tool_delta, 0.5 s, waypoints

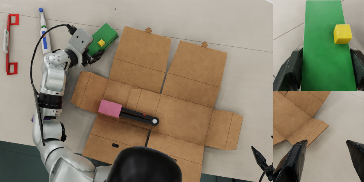R 321 795 39, -36 58 73, 90 0 44, 56. L -122 896 340, 57 59 57, 71 -2 -70, 52. Camera 922, 0 98 22, 100 0 0

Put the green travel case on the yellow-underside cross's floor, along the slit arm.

R500500500500500500501 L532499480500503501459
